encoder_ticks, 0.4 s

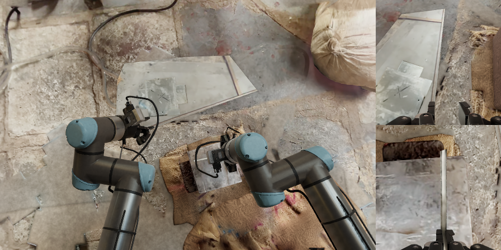R joints 108 -76 88 -103 -84 101, 516 -40 242, -2 10 -99, 99 11 -1, 6. L joints 74 -74 90 -124 -112 -129, 650 222 278, 16 -44 -88, -94 -35 0, 33. Camera 499 93 1202, 14 -1 -99, -9 -100 0
3272,1189,3051,876,1090,3197,6,2895,1211,3074,635,769,579,33

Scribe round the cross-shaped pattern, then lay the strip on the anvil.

3197,1424,2806,919,1256,3026,0,2915,1303,3128,336,600,517,32
